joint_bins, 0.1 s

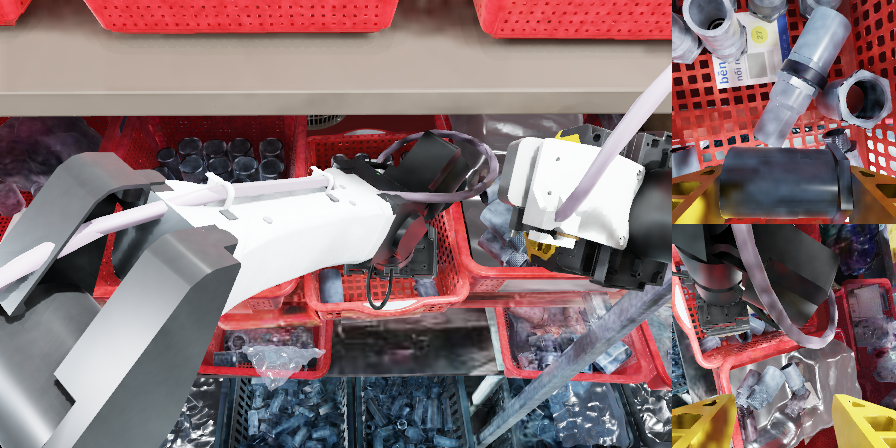R joints -4 59 62 -48 -24 -81, 289 -178 321, 67 38 -64, 74 -20 65, 48. L joints -42 124 87 -30 -9 -37, 382 -82 84, 40 -14 -91, -9 -99 11, 56. Camera 52 -5 617, 58 -1 -81, -1 -100 0

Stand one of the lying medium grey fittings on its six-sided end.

127 128 129 127 128 128 128 130 125 120 141 133 141 43
